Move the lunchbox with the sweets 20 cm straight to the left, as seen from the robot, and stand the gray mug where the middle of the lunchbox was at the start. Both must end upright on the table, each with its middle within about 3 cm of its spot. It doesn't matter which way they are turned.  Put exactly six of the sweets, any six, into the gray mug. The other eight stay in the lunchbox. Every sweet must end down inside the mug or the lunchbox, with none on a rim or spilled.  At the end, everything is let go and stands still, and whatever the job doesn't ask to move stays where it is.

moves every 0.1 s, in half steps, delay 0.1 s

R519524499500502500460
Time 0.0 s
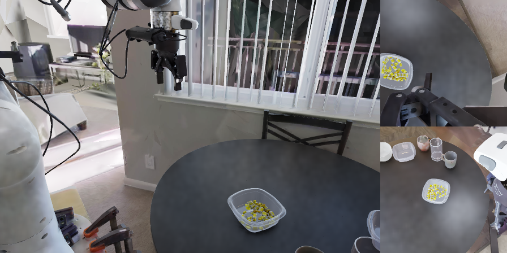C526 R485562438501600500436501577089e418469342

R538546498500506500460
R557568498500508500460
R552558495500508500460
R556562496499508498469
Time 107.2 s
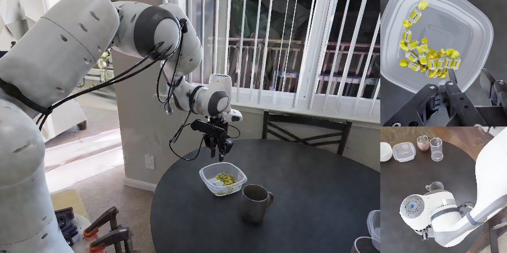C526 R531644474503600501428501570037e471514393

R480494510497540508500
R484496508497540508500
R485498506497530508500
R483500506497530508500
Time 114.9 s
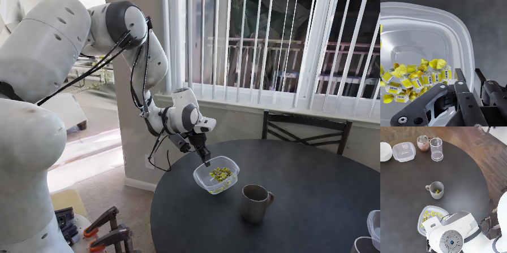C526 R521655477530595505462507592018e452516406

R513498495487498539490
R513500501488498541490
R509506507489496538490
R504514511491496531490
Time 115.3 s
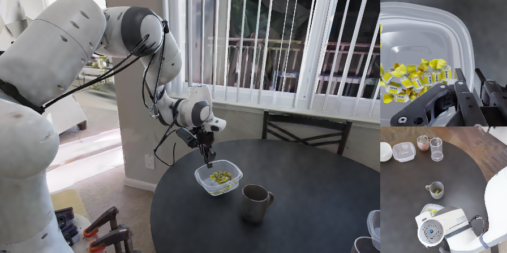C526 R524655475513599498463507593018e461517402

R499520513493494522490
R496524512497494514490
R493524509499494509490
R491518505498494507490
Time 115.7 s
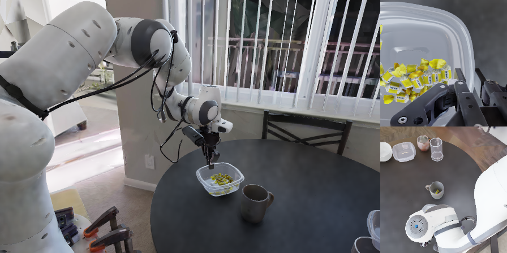C526 R525657476505600495462506592018e466522401

R493508503500496506490
R494500502500496506490
R494498500500496506490
R494498500500496506490
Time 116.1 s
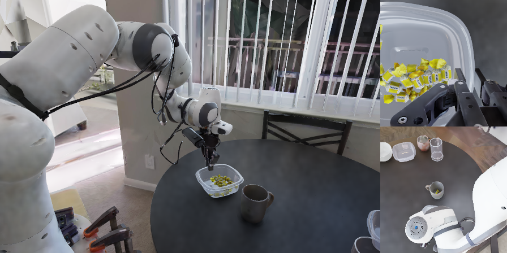C526 R525659476504600495462506592018e467524402

R493498498500496506490
R493498498500496506490
R495498498500496506490
R495498498500494506490
R493498498500494506490
R493498498500496506490
R495498498500496506490
R495498498500496506490
R493498498500496506490
R493488498500496504490
R493480498500496504490
R489472498503494492490
R483466494507494480490
R476464488511494468490
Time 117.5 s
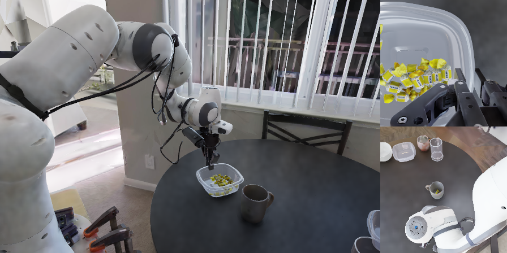C526 R525658478506600497462505592018e466523402

R467462474510494460490
R459460466510494458490
R455458461512496457490
R462464461506496472490
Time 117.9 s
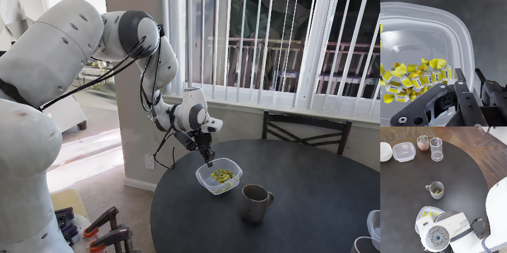C526 R524656480526596505461506592018e457519405

R469470463503498486490
R481476467
R493478471
R503486473494498513490
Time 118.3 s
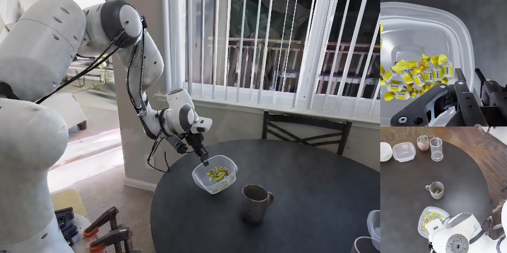C526 R520654478536593507461507592018e448516408

R506496481489498528490
R508502486485498540490
R516500496485498544490
R519498504487496544490
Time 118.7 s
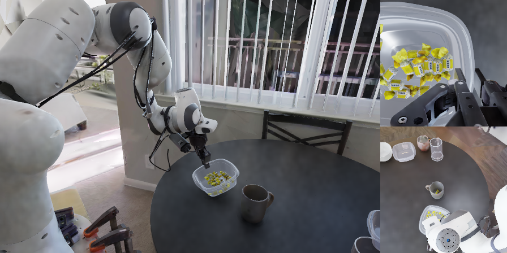C526 R521656475525597502463508592018e455516405

R512506508488496541490
R505514513490496536490
R499522513493496526490
R494526513497494516490
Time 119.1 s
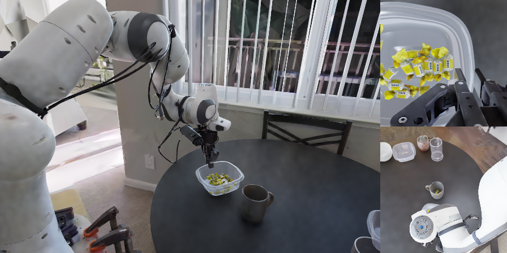C526 R525655475507600496463507592018e465519401

R493526509499494509490
R491518505498494507490
R493508505498494507490
R495500504500496506490
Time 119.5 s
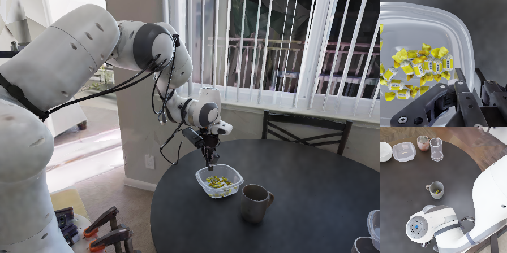C526 R525659476504600495462506592018e467524401

R494500502500496506490
R493498498500496506490
R493498498500496506490
R493498498500496506490
R493498498500494506490
R493498498500494506490
R493498498500496506490
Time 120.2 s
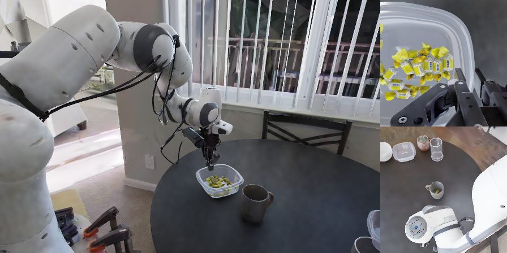C526 R525659476504600495462506592018e467524401

R493498498500496506490
R493498498500496504490
R493498498500496504490
R493498498500496504490
R493490498500496504490
R493480498500496504490
R488472496506494493490
R484464491512494481490
R477458483518494468490
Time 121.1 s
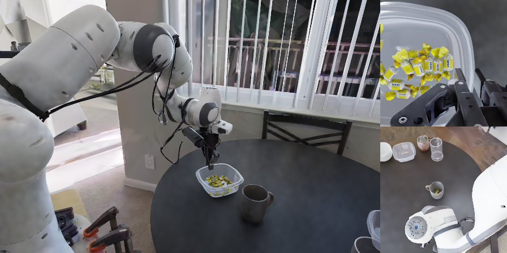C526 R525658478505600498461504592017e466523402

R469456469517494459490
R460454462516496458490
R454452458519496459490
R461460459513498472490
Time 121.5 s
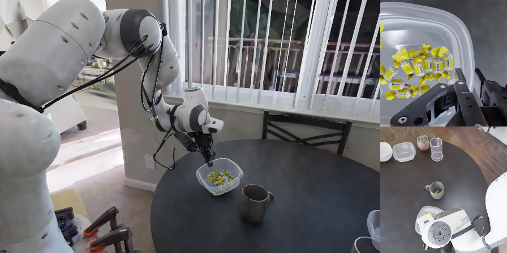C526 R524655479525596508460503591017e458518404

R468468461507500485490
R479474467
R492476473
R501484480492500514490
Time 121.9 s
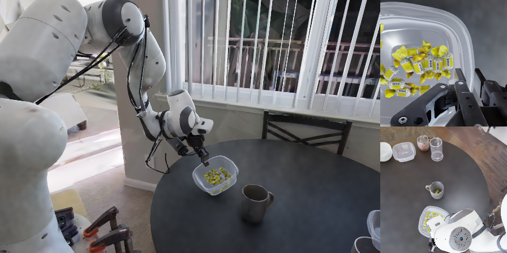C526 R520653477534593512460503592017e450514406

R505492485487500527490
R511500494480498538490
R522500502480498542490
R519496506486496531490
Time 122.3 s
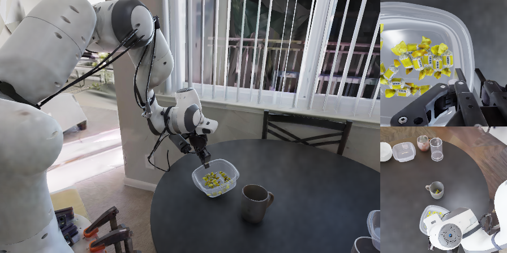C526 R521655475523597505462505592017e456514403

R513506512489496528490
R503518514489496528490
R497524516487498528490
R501520515491498523490
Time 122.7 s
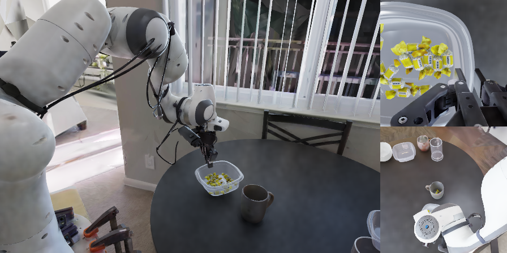C526 R524655475509600498462506592017e465517400

R502518512495496515490
R501518508499496509490
R498518505500496506490
R497514503
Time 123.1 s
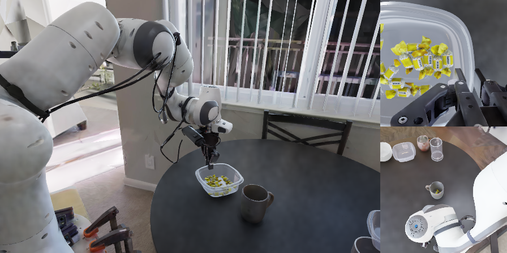C526 R524658476503600495461506592017e468523400

R497506503
hold
hold
hold
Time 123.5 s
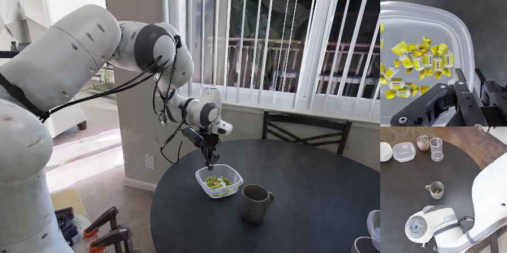C526 R524659476503600495461505592017e468524401

hold
hold
hold
hold
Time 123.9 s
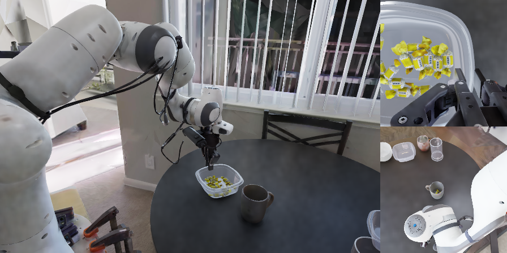C526 R524659476502600496460505591017e469524400

R497502499
hold
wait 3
R497480499498500501514
R497458499498500501513
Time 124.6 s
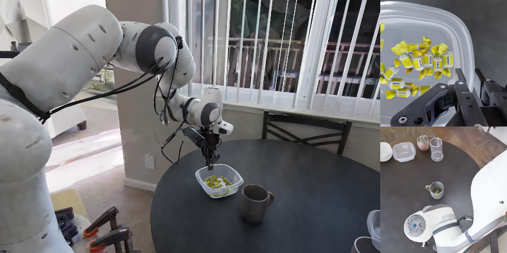C526 R524659476501600496460505591017e469524400

R499442498500516500513
R502428499501530497505
R502422495501544497500
R503422490500552496500
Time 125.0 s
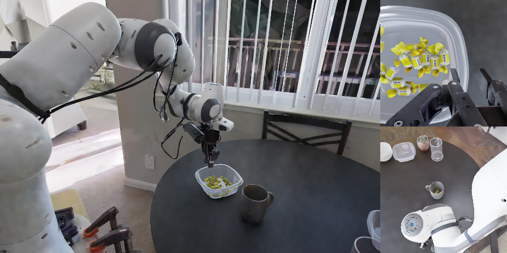C526 R524654478499600496467503594031e468522400

R506426481498556494500
R505430474498558494500
R511436466498560494500
R517442459498560494500
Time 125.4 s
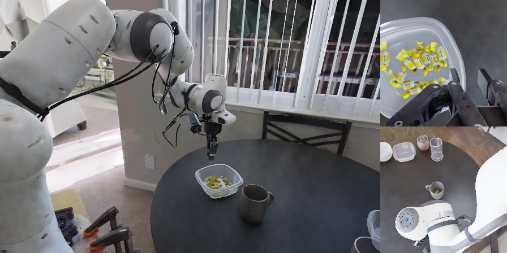C526 R525646479498600498492502600031e467518399

R524450450499560496500
R529458446499560496500
R531464446499560496500
R531470446499560496500
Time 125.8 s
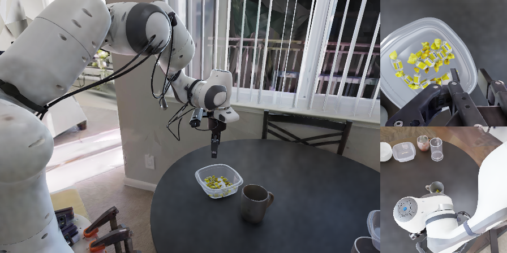C526 R529642475498600499521502598031e466514397

R531472447499560496500
R532474449500560496500
R531476452500548496500
R526478456500534496500
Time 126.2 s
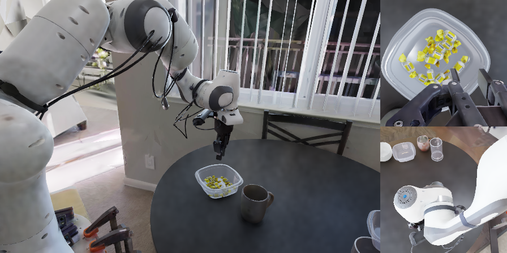C526 R535641469497600499547502588031e467513396

R522478462500524494500
R519478465500518496500
R516478470500514496500
R516478470500512496500
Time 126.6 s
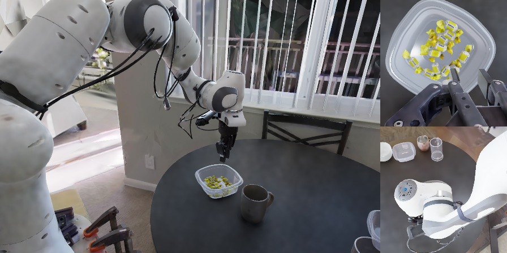C526 R538641466497600499555502583031e467513395

R516478470500512496500
R516478470500512496500
R513478473500512496500
R509478477500510496500
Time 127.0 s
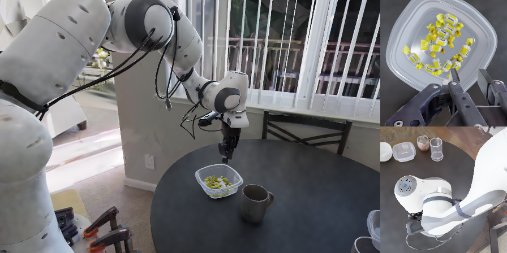C526 R541641463497600499558502582031e468513395

R504478481500508496500
R501480485500508496500
R501478485500506496500
R501478485500506496500
R501480485500506496500
R501478485500506496500
R501480485500506496500
R501478485500506496500
R501478485500506496500
R501480485500506496500
R501480485500506496500
R501478485500506496500
R489504472500498496500
R478528459500488496500
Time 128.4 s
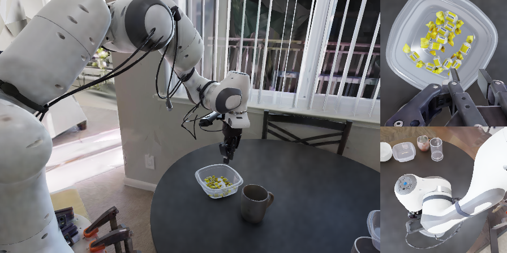C526 R541641463497600499558502581031e468513394

R475534458500486496500
R473548457502480495500
R473556457502476493500
R479548461502478493500
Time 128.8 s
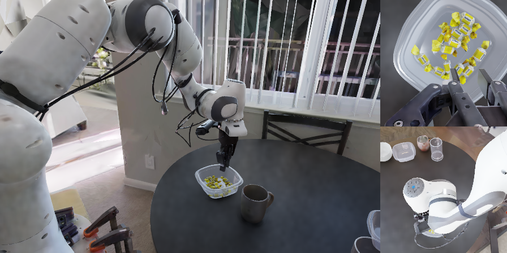C526 R537648458497600499552503585031e469513395

R488554468502484493500
R496550478502490493500
R503548484502492493500
R506540487502494493500
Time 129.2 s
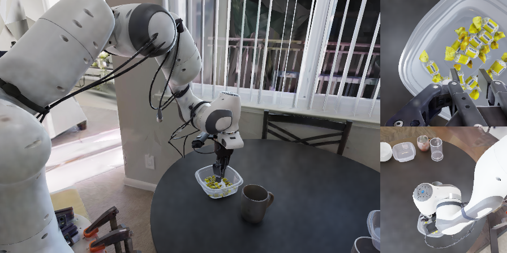C526 R533658455496600499545503589031e470516395

R510532492502496493500
R513524495502496493500
R516516498502498493500
R520512501503498492500
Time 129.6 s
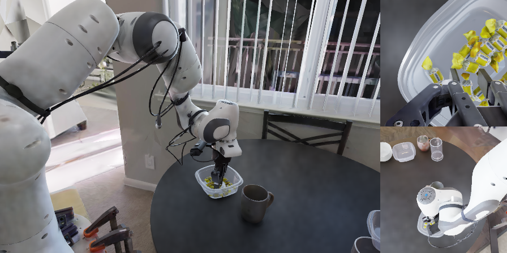C526 R532664453496600498544503590031e471519396

R520512501503498492500
R520512501503498492500
R517516500502498493500
R517518500502498493500
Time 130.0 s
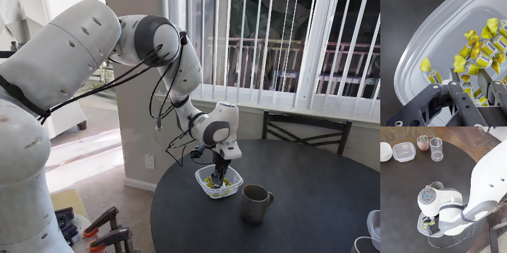C526 R532666453497600499544502590031e471521396

R515516499
R513516495
R511514494
R510512492
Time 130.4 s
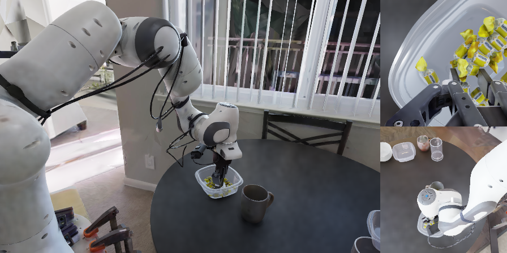C526 R533667454498600500543501590031e472522397

R510512492
R509512490
R509512490
R512506493
